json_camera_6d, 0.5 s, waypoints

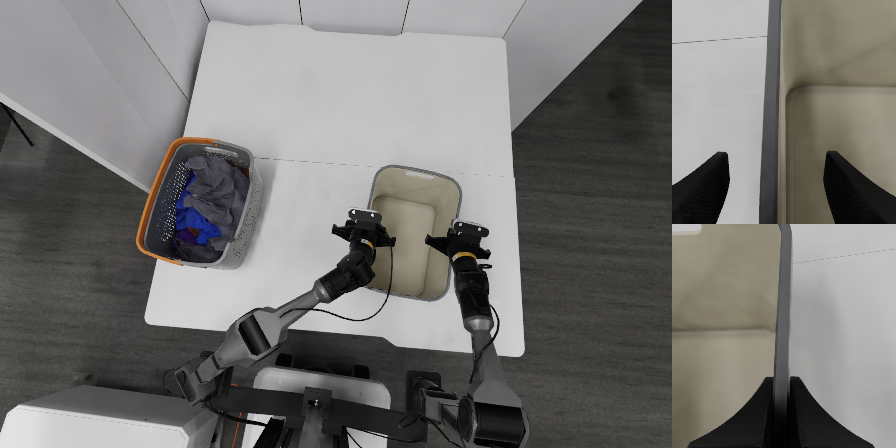R 321 25 898, 13 -47 87, 97 25 -1, 5. L 85 -4 909, 18 -46 87, 97 20 -9, 54. Camera 1071, 0 -25 -97
{"right": {"position": [0.321, 0.025, 0.898], "rotation": [0.209, -0.846, -0.491, 0.969, 0.248, -0.015], "gripper": 0.005}, "left": {"position": [0.085, -0.004, 0.909], "rotation": [0.135, -0.864, -0.484, 0.974, 0.205, -0.093], "gripper": 0.054}}

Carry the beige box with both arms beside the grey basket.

{"right": {"position": [0.322, 0.025, 0.897], "rotation": [0.209, -0.846, -0.491, 0.969, 0.248, -0.015], "gripper": 0.000}, "left": {"position": [0.084, -0.004, 0.910], "rotation": [0.138, -0.860, -0.491, 0.974, 0.207, -0.088], "gripper": 0.000}}
